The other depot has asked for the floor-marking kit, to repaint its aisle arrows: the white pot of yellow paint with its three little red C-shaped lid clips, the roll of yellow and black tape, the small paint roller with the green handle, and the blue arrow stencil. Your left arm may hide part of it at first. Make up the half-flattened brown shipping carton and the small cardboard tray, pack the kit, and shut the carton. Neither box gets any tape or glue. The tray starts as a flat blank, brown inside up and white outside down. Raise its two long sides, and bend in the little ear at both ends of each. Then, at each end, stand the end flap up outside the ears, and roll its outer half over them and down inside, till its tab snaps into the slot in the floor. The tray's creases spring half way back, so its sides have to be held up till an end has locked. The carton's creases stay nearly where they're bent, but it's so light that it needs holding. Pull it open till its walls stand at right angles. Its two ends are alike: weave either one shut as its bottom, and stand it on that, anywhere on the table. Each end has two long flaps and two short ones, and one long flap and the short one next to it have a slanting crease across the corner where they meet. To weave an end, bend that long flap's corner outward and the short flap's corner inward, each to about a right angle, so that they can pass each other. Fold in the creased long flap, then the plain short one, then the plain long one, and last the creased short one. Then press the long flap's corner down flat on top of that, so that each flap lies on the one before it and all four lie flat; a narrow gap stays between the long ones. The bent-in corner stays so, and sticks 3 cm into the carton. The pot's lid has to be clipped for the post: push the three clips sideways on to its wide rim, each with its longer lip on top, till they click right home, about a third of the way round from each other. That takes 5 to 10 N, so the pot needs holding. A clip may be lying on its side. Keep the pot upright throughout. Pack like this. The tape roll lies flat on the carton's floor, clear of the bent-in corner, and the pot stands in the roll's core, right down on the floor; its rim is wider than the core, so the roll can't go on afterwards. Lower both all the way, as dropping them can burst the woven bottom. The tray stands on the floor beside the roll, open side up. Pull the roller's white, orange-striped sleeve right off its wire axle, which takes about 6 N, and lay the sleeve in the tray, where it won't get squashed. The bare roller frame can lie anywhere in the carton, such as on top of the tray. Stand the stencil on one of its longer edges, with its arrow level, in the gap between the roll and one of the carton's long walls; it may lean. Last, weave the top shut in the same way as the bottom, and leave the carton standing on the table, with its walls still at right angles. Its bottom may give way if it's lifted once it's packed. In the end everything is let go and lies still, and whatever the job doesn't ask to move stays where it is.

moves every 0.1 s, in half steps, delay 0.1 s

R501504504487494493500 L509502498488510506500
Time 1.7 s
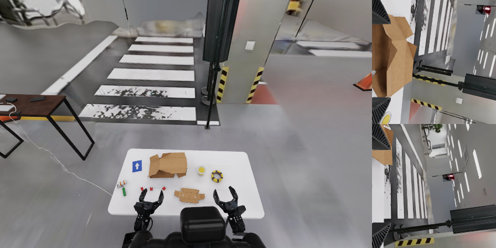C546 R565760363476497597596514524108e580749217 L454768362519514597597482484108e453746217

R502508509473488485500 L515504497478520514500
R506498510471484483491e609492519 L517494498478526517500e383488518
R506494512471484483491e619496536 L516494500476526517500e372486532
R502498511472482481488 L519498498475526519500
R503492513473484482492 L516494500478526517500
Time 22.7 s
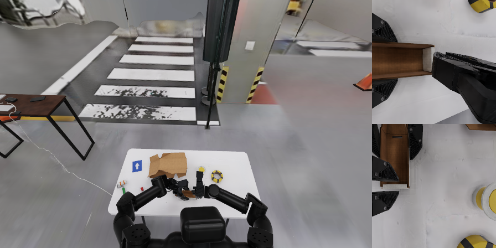C546 R530812367502597526600500494020e603739311 L513827369561579493489500401064e424738313

R480494499506468508508 L478448499500502498506
R482498500505476507506 L481448504
R482498500506474508508 L489454502502496500500
R477500501508466508506 L491456494501490506500
R480502499508462508510 L498460491504482511491
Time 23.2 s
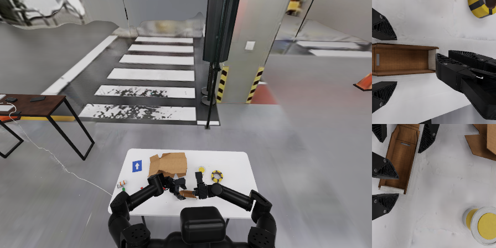C546 R527812367490595530598504520031e607734313 L505818369558582495494499400069e419734311

R478502499508462508507 L509470488506478512491
R482504500508462508510 L515480479505478513484
R478502499508462510508 L516484477505476515489
R480502499508462508511 L519484478503474515485
R480502497508462508508 L521486478500474510490
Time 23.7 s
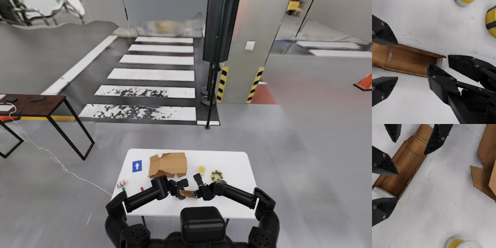C546 R524814368474591532586507551044e611730314 L503815367542590512519505402052e418735309

R479502495506462508510 L517488481498472508487
R479502495506462508507 L512490484497470505491e539548482
R479502495508460508510 L514488485496470501488
R481504494506462508507 L511490486494468499492
R479504493506462508510 L507492487494468499489
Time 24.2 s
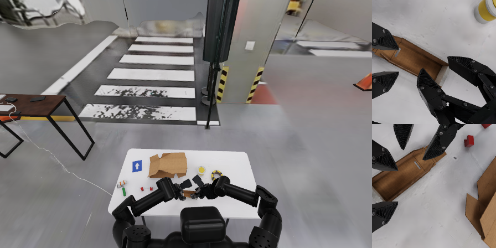C546 R521815368458587527563507577057e613726316 L502814364530593520546505411035e425744306

R478502497508462508507 L507492489493466496492
R482504496506462508510 L504492491493466494490
R481504496506462508508 L494490499493462494493
R482506498508462508511e496502501 L497490497492462492491
R481506496506462508508e493506503 L495496495490464491494e517520481
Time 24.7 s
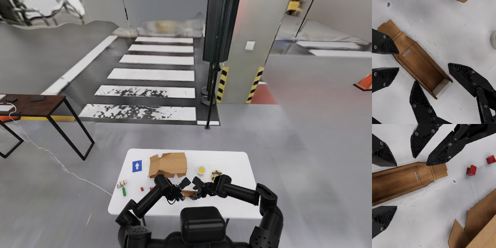C546 R518816369446582518534502594070e613723317 L499814362524594523571499429022e431750302

R479506491505462507510 L495496495490464491491e513520478
R479506493506462508507 L495496497490462491494
R487504495503478505505 L497496495490462491492
R493502496500494502500 L497496495490464490494e485504478
R489496495 L503496497495478493500e470490495
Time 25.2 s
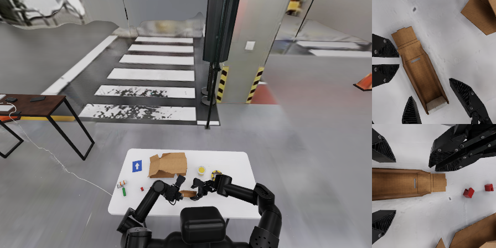C546 R516818369440579508513499599080e612723318 L497814361522595522589489457011e433754297

R489496493 L494498499497480497500
R489496493 L499494496493474494500
R489496493 L499496496495480495500
R491496494 L498496498495478493491e485498486
R495498497 L496494499494470492491e482498481
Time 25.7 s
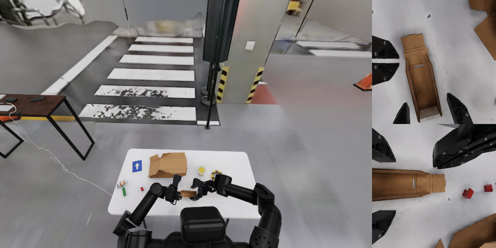C546 R516818368439579508512500599080e611723318 L494814360521595522596485475005e429753293

R497498497 L495496497495478495495
R496498499 L507496495499492496500
L506492501
L508492502
L508494502
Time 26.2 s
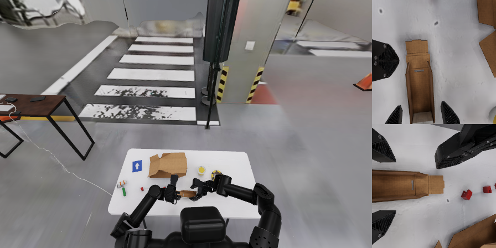C546 R515818368439579507512500599080e611724318 L492814359519596522597484484000e427753291

L508494502
L506496501
L506496501
L504498501
hold
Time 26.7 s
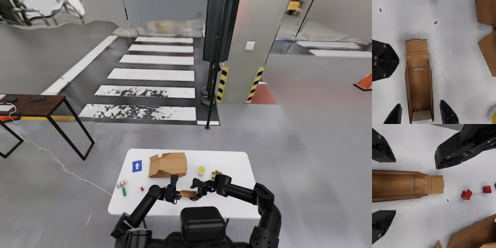C546 R515818368439579507512500599080e611724318 L493814360520595522597483485000e427753291

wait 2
R500516498500498500494
R502528498500498500494
R505532497500498498495
R505530497500498498492
R503524497500498500494
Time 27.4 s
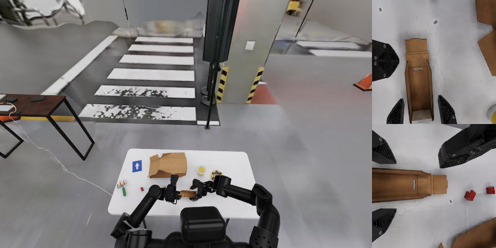C546 R515822368439579507510499599073e609726318 L493813360520595522597483485000e427753291

R505522497498498500495
R505520497
R502520498
R503518497
R507510497500500498481
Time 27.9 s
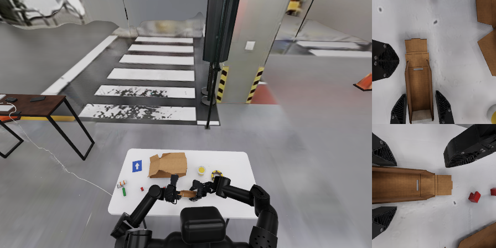C546 R515826368438579506509500600069e608727318 L493813360520595522597483485000e427753291

R509502498500500500481
R507502497500500500478
R505502497500498500487
R503502497500498498492
R502502498500500498492
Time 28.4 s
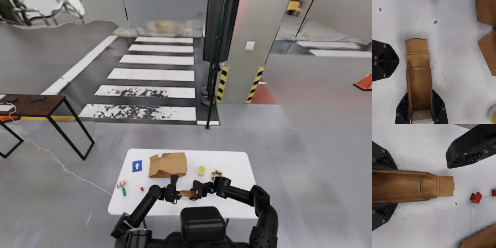C546 R516826368438579505509500600051e608728318 L493813360520595522597483485000e427754291

R504502501500500498492
R504504499
R502504498
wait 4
L508516500500496500500
L518534500500492500500
L514546493498494500500
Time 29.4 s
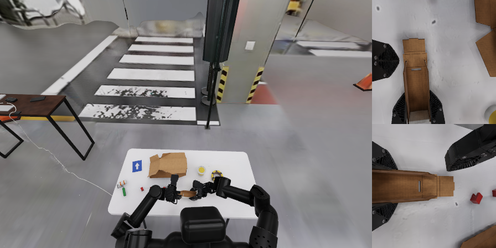C546 R516826368439579505509500600051e608727318 L495816361520595524598483488000e428754291

L506546491
L500528518
L505512542
L500474537
L496448518
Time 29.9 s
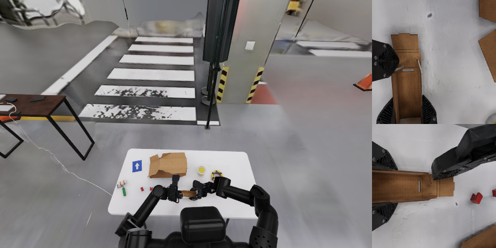C546 R516826368439579505509500600051e608727318 L496820366519595523598483489000e432754294

L501462533
L502486562
L504498546
L505504542
L504512552e519476552
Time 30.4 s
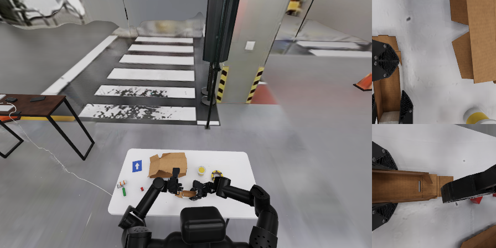C546 R516826368439579505509500600051e608727318 L497816376520595523598482489000e435752302

L503528542e516482539
L498546518
L498538473
L496514448
L487478458
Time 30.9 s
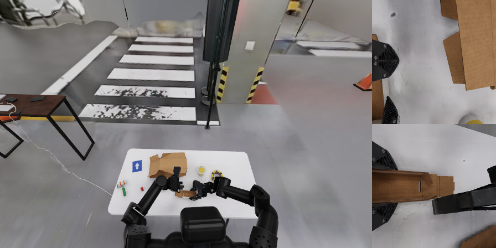C546 R516826368439579505508500600051e608727318 L497821378519595524598483489000e435750305

L483452476497502497500
L458458494500504490500
L434484493499504485500
L427502487498502489500
L433508487497504485500
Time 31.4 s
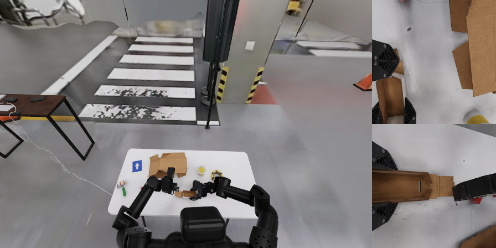C546 R516826368439579505508500600051e608727318 L487814374529593522595473487000e426748300

L432512484498506481500
L443512491498502491500
L477536493498502491500
L504562493498504483500
L517546489495504485500
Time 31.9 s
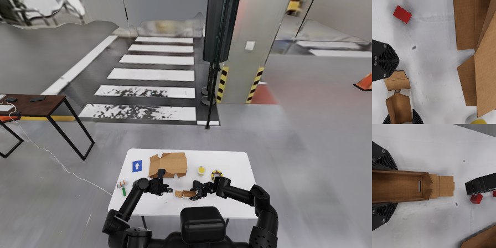C546 R516826368439579505508500600050e608727318 L479821373544588520590459483000e418745296

L534514487497504487500
L540484495498504489500
L532476495498504491500
L534474495499502494500
L535478498
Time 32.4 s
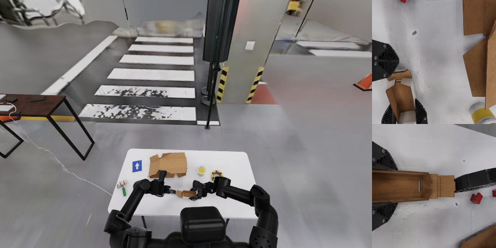C546 R516826368439579505508500600050e608727318 L487819372551584517586452482000e420747296

L539486492499502496514
L537494492500502492510
L527508492498502491528
L521520490498504491522
L518522492499504487528
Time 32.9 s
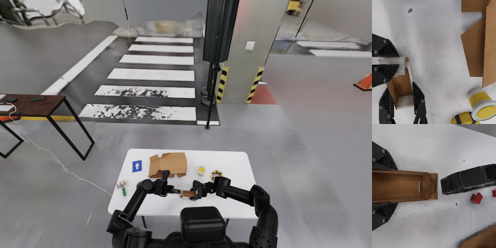C546 R516826368439579505508500600050e608727318 L495818370557580516582446480024e422748297

L522516493498504483518
L525508491497506479523
L525500491497508477516
L524496495497504485513
L524496495497502493506
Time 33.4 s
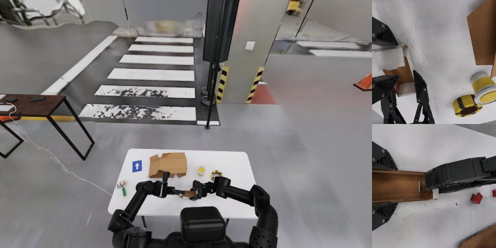C546 R516826368439579505508500600050e608727318 L502819369571569512570432478053e423748297

L528494496498500498496
L528492496500500498495
R502500500500500500514 L511498498500500502475
R502500500500500500504 L492506500501500506478
L490506500500496518482
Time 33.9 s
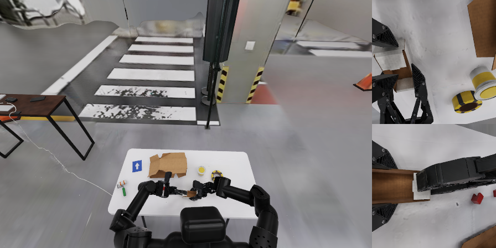C546 R516827367439579505508500600057e608727318 L505818369570570513571433478036e426750298

R496494501 L494508499502492529492
R496496501 L507502495502494529495
R498496502 L506502493501494531500
R498496502 L505502495503494531500
R498496502 L507502495503494530500
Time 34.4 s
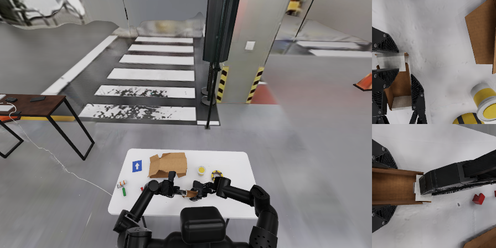C546 R516827367439579505509500600055e608727318 L503820370546587519589457483027e431752297

L507504495502494527500
L505508495500494525500
L503508497500494525495
L501510496500494527495
L499512496502494529494
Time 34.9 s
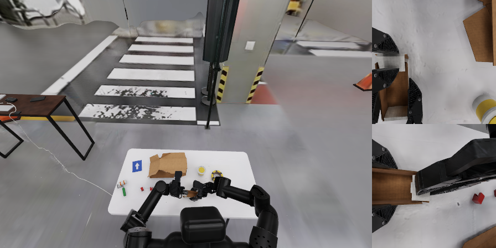C546 R516826368439579505509500600055e608727318 L505820370523595522597479488025e439755298

L495512497502494529500
L490518498500494525492
L488522497499494520492
L484524496500496518494e501494513
R502502500500500500488 L490516498500498510490e487490513
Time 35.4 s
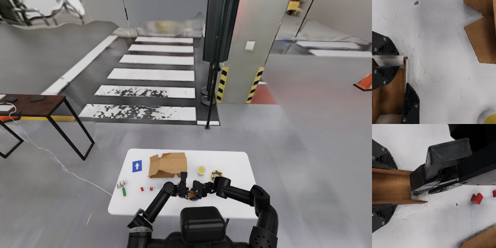C546 R516826367439579505508500600055e608727318 L504823370504597524600498493017e445756300

R502502500500500500488 L486510499501502504492
R502502500500502500490 L484506498500500502491
R502502500500502500492 L484504498500500502494
R504504501500500500492 L486504499
R504502501500500498492 L488504499e487494505
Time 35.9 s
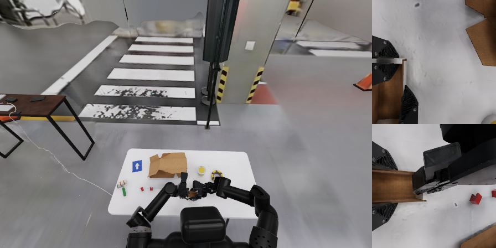C546 R515826367438578505508500600051e608727318 L503824370503597524600499492009e443755301

R504502501 L490504500e488494506
R503502503 L487504501
R503502503 L490504500
R503502503 L490504500
R504502501 L489504502
R504502501 L490502500
R504502501 L492502500
R504502501 L492502500
R504502501 L492504500
R504502501 L492504500
R504502501 L492502500
R504502501 L492502500
R504502501 L492502500
R504502501 L494502501
R506502501 L494502501
R506502501 L494502501
R506502501 L498502502500500502510
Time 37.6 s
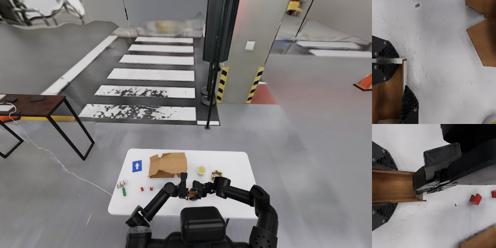C546 R515826367438579505508500600051e608727318 L502824370503597524600499492009e442754302

R506502501 L502502500500500502510
R506502501 L502478500500500502508
R504502501 L504454499
R504502501 L507438504e482484516
L505436505e475480521
